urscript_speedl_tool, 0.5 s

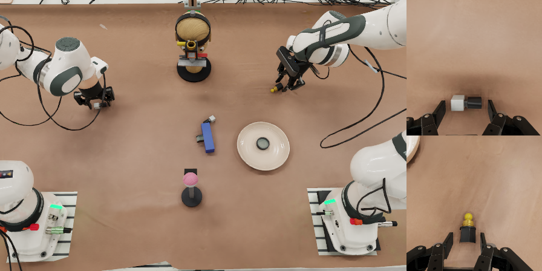R 341 1046 713, -32 94 -13, -41 -1 91, 49. L -404 1056 616, -2 100 -1, 98 2 19, 72. Camera 1072, 1 91 42, 100 -1 0

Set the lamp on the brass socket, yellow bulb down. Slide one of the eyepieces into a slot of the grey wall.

speedl(in_tool([0.000, 0.000, 0.000, 0.00, -0.01, 0.00]), a=5) # right
rq_move(254) # right
speedl(in_tool([0.000, 0.000, 0.000, 0.00, 0.00, 0.00]), a=5) # left
rq_move(217) # left
